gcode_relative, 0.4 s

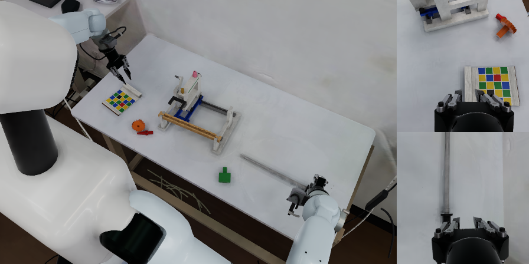R 544 -488 78, 70 15 -70, 70 2 71, 33. L 587 392 66, 1 -32 -95, -98 17 -7, 31. Camera -99 -422 1183, 46 30 -84, 52 -85 -2

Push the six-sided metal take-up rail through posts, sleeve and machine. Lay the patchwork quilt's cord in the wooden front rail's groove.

T1 G91 G1 X-25.8 Y-4.9 Z-4.4 A0.2 B-0.1 C-0.6 S33.8
T2 G91 G1 X0.0 Y0.0 Z0.0 A0.0 B0.0 C0.0 S30.8
